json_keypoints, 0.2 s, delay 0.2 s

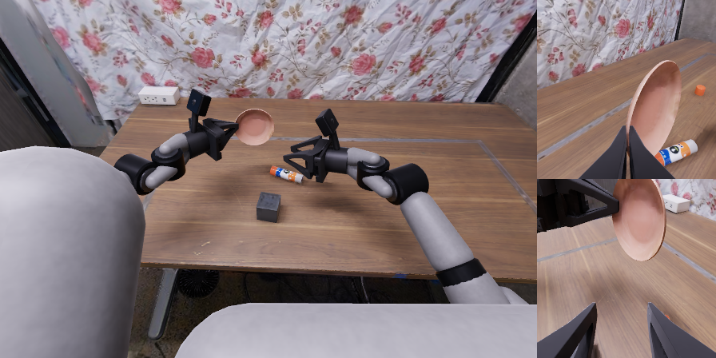R 540 8 151, 44 87 -22, 89 -46 -7, 40. L 596 146 188, 70 -70 -11, -71 -71 1, 2. Base. Camera 63 61 561, 69 0 -72, 0 -100 0
{"right": {"points": [487.8, -96.3, 178.0, 513.7, 22.0, 153.0, 566.7, -5.5, 149.1]}, "left": {"points": [512.2, 230.6, 201.3, 588.5, 138.4, 187.7, 604.1, 153.9, 187.6]}, "base": [0.0, 0.0, 0.000]}

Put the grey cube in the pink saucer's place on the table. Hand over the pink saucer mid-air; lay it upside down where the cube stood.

{"right": {"points": [516.0, -76.5, 181.7, 563.9, 35.9, 181.6, 601.6, 10.4, 175.4]}, "left": {"points": [512.1, 230.5, 201.3, 589.1, 139.0, 187.7, 603.3, 153.1, 187.5]}}
